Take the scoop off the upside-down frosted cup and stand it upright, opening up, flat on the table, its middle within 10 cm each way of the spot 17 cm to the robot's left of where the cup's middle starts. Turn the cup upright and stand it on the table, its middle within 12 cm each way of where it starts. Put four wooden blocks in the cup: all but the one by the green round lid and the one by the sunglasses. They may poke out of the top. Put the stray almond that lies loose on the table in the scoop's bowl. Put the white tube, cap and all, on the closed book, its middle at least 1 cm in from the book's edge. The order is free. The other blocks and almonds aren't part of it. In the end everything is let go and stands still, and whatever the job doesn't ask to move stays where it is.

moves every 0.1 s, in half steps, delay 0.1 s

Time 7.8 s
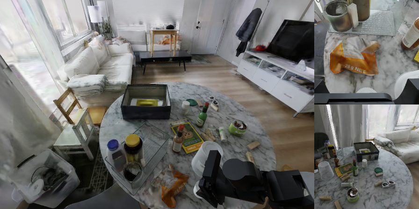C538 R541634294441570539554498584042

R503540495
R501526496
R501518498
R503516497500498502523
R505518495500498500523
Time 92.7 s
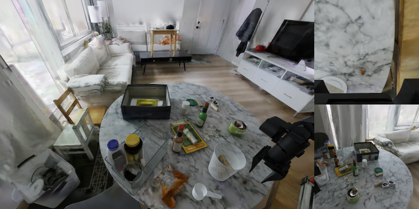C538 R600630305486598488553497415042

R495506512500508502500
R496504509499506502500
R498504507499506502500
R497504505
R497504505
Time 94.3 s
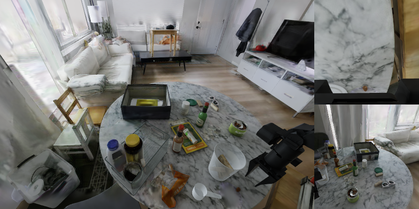C538 R598637303478596484540494409038

R440516490499540535500
R438518501502534533500
R447518511506524525500
R457518517509516518500
R466510521512508514500
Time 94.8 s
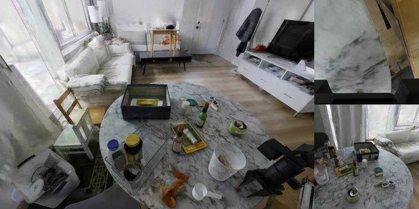C538 R591645297460590485518492402038

R474508519511504510500
R482504511508500506500
R487500505
R490498502
R492498500
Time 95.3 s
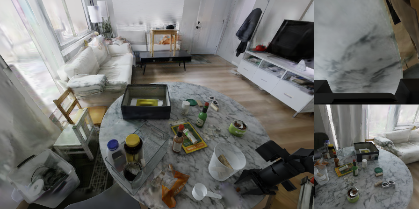C538 R588647299456589490516497401038

R493498498
R493498496
R495498497
R496498499
hold
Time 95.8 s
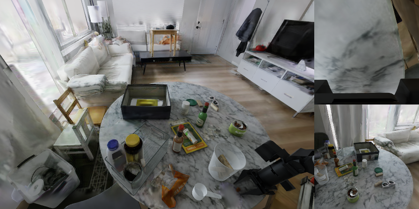C538 R588647299456589490517498401038

hold
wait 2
R500498502500500500468
R498498500500500500468
R500488502500500500480
R504478501500500500495
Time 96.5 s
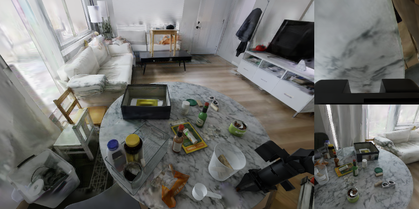C538 R587647299456589490517498402011

R516456500500500498495
R527434500503498497495
R543414491506490490490
R559412479507486480490
R548424461509472469490
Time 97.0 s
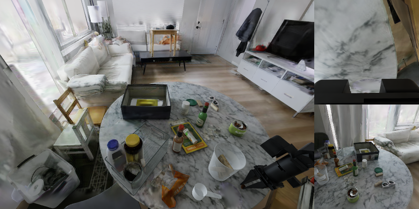C538 R590635300457590492520501402011

R534440446510460458490
R488456443513446453490
R451464444519436452490
R425468457523432453490
R418474469528434454490
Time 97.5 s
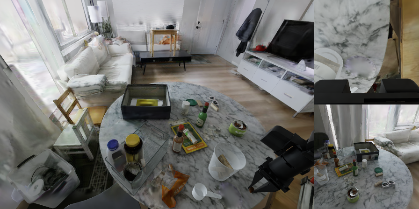C538 R580623290480597491555504417011

R421478483530436455490
R423480488531436459490
R435494504530432464490
R444508516527426468490
R457528533525420475490
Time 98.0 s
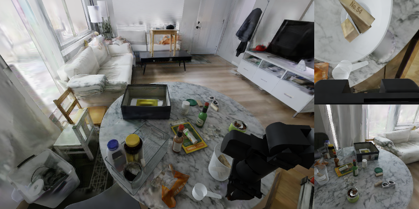C538 R558619285497600501584503446011

R460540545522416482490
R462542547519416487490
R454538548516418492490
R457526542516430496490
R466516535514444499490
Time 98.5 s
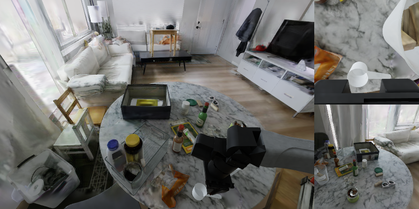C538 R545628291502599510600498495011

R485506524512464497490
R496500517508478498490
R500498515508488498490
R501500514506492499490
R500500515506494499490
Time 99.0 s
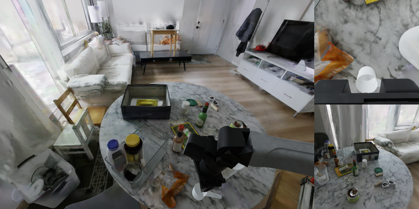C538 R543629293501599512600498509011

R499500513506496499490
R499500513506498499490
R500500508
R501500506
hold
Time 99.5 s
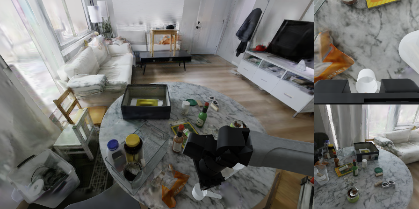C538 R543629294501599515599497511011

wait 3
R500504500
R500506500
R501514498
R501520498
R505528497
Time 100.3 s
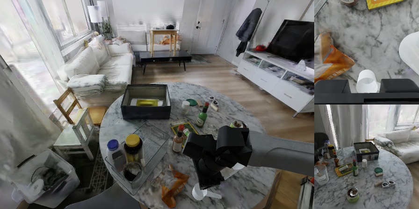C538 R543629294500599515599498511011

R509534494
R509528494
R505520495
R503512497
R505510495
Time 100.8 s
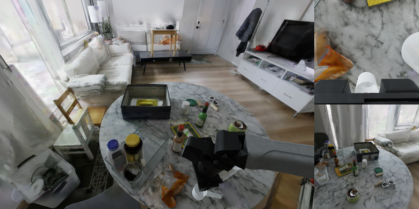C538 R543633294501599515599498511011

R507510494498500499514
R509508494497500497509
R509508494497500497508
R509508494497500497495
R509508494
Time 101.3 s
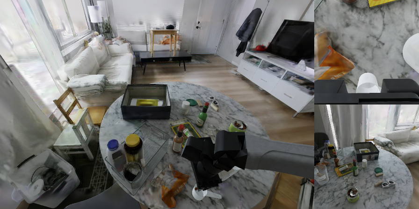C538 R543633294500599516599498511017

R507506494
R503502497
hold
R501492498
R501484498
R501468498
R501450498
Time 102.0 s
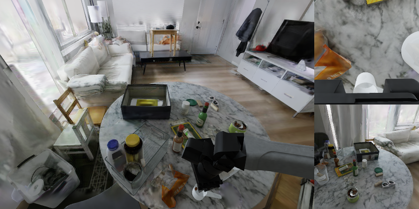C538 R544634294502599515599496511019

R501426498503490505505
R505414497508482508505
R518406491513462511514
R526390487521444517511
R528384487526432522517
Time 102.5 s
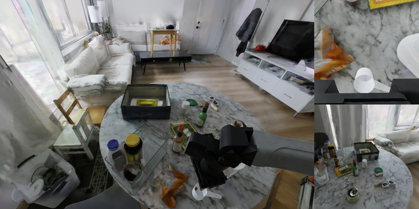C538 R545625293499599516598498521032

R530392488529428524509
R519420495526438520511
R511444501522450515500
R500468502515468511500
R496480501510480508500
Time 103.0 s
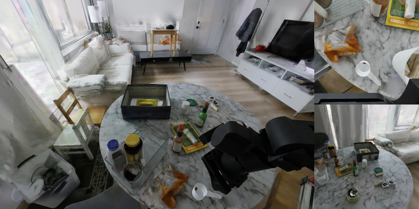C538 R550609291481595525584503554049

R496482499506490507500
R495478497504494507500
R495478497504496507500
R495478497504496507500
R495478497504498507500
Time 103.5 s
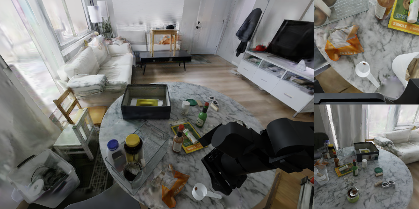C538 R550610291479594526581502559049

R496480499501498506500
R498488500
R497494503
R497496503
R497496503
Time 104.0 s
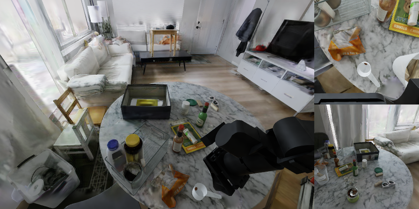C538 R550607290477594527580503560049

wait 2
R502506501
R502506500
R502506500
R502506500
R502506500
R501504498
R501504498
R502504500
R502504500
R502504500
R500504500
hold
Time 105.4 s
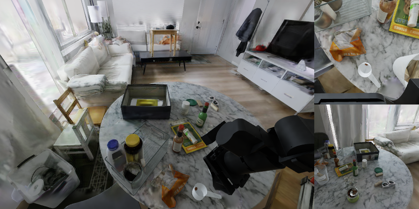C538 R549606290476593527580503560049

hold
hold
hold
